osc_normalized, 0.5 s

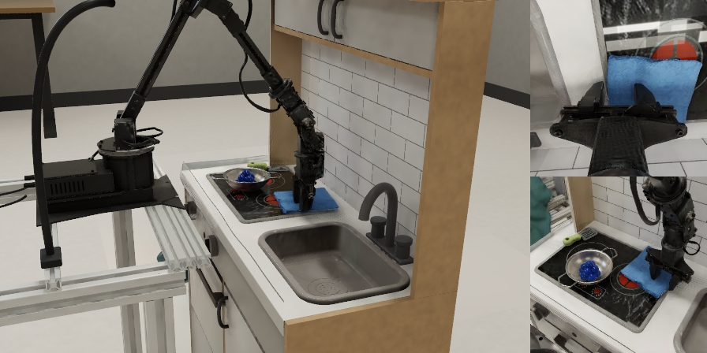R 316 -48 75, 2 0 -100, 9 100 0, 35. Camera -100 -1027 513, 31 89 -34, 95 -33 1

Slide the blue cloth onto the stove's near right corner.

[-0.008, 0.000, -0.007, 0.000, -0.001, 0.005, 0.63]
